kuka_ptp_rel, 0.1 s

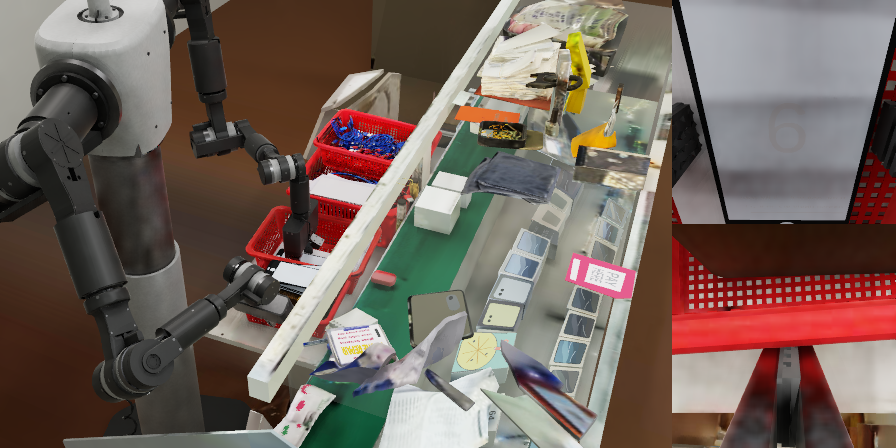R joints -56 54 22 -105 52 60 -15, 359 -166 56, 13 45 -88, 96 -27 0, 0. L joints -98 -100 150 -93 -1 104 -49, 378 102 18, 1 -1 -100, -18 -98 0, 78. Camera 697 -1509 1366, -11 79 -60, 99 14 0

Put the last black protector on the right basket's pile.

L: PTP_REL {A1 0.16, A2 0.14, A3 0.07, A4 -0.21, A5 0.24, A6 -0.17, A7 -0.06}
L: GRIP(72.0)
